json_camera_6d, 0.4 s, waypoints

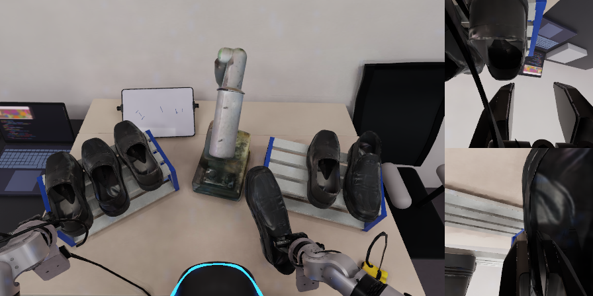R 182 241 712, -5 5 100, -99 15 -6, 6. L -398 163 586, -46 -6 89, -82 40 -40, 34. Camera 837, 2 -61 -79
{"right": {"position": [0.182, 0.241, 0.712], "rotation": [0.157, 0.987, -0.043, -0.986, 0.155, -0.057], "gripper": 0.006}, "left": {"position": [-0.398, 0.163, 0.586], "rotation": [0.334, 0.912, 0.237, -0.823, 0.405, -0.398], "gripper": 0.034}}

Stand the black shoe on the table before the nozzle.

{"right": {"position": [0.118, 0.249, 0.732], "rotation": [0.524, 0.820, -0.231, -0.839, 0.450, -0.305], "gripper": 0.000}, "left": {"position": [-0.398, 0.162, 0.586], "rotation": [0.334, 0.912, 0.236, -0.823, 0.404, -0.398], "gripper": 0.035}}
